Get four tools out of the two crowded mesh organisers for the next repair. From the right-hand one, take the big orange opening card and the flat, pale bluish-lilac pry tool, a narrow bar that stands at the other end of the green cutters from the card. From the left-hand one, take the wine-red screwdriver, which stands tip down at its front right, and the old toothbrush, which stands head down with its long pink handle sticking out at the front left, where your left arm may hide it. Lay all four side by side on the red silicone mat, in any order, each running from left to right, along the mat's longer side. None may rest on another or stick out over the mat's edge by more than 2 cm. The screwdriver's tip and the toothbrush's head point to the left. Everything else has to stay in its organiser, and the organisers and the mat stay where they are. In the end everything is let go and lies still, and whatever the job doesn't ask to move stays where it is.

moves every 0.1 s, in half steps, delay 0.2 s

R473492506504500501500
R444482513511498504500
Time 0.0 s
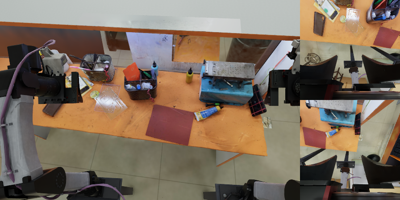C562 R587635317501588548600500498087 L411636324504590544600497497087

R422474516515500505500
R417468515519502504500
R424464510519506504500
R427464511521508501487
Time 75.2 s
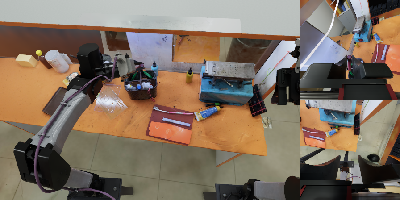C562 R588633318500588548600500498062 L480634355593520532518551416016

L555512499497504503490
L558520495493504506490
L575524487491506506490
L556520493493504506490
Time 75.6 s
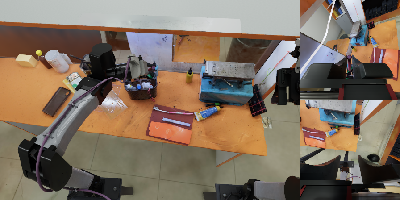C562 R588633318500588548600500498062 L491634351594521526513550414016

L549528491491502512490
L547538483490500519490
L560542476491502523490
L543530490497502515490
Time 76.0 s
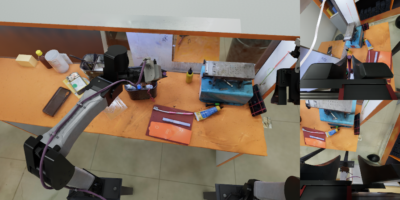C562 R588633318500588548600500498062 L500638344593529521506544410016

L534538494499500523490
L531554484495500532490
L527544494498502527490
L528548496499504531490
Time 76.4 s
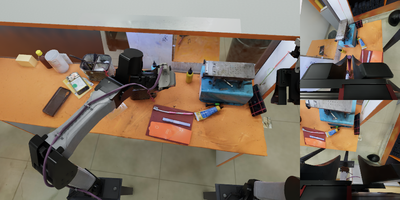C562 R588633318500588548600500498062 L506644337589543516499536407016

L519554495499502537490
L518564498498504544490
L520568497496506546490
L516572507498506546490
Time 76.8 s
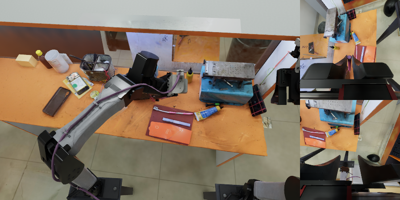C562 R588633318500588548600500498062 L509652331579561510490528405016

L515574511498506546490
L517578512496506546490
L518584516496506544490
L519594520496506544490
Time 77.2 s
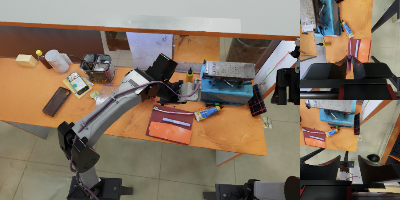C562 R588633318500588548600500498062 L511662328559580502481517403016

L519600520496506542490
L517582521497506531490
L517584519498504527490
L517586519498504527490
